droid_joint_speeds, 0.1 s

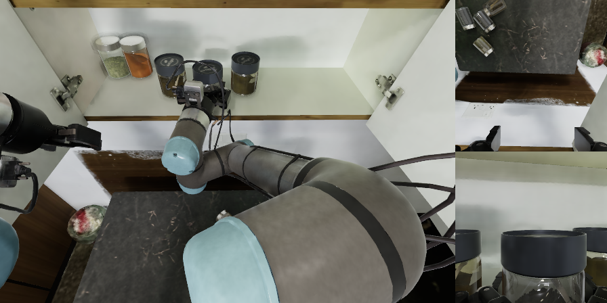R joints 115 -64 103 -218 -124 -179, 656 39 754, 99 -17 -3, -17 -99 0, 85. L joints 72 -127 111 -103 -81 -16, 375 299 785, 50 0 -87, -1 100 -1, 87. Camera 77 -2 1115, 65 -2 -76, -2 -100 1

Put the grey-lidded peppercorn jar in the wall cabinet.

[0.00, 0.00, 0.00, 0.00, 0.00, 0.00, 0.28, 0.00, 0.00, 0.00, 0.00, 0.00, 0.00, 0.00]
